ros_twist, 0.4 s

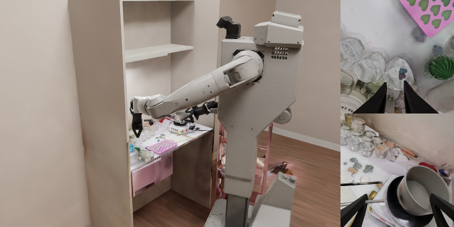R 439 -256 137, 91 0 -41, 13 -95 29, 89. L 656 46 77, 1 0 -100, -45 89 0, 24. Camera -230 1677 897, 35 -87 -34, -93 -38 0

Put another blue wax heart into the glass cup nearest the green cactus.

right_twist: {linear: {x: 0.000, y: 0.000, z: 0.000}, angular: {x: 0.00, y: 0.00, z: 0.00}}
right_gripper: {position: 0.089}
left_twist: {linear: {x: -0.079, y: -0.098, z: 0.006}, angular: {x: 0.02, y: -0.01, z: 0.70}}
left_gripper: {position: 0.025}
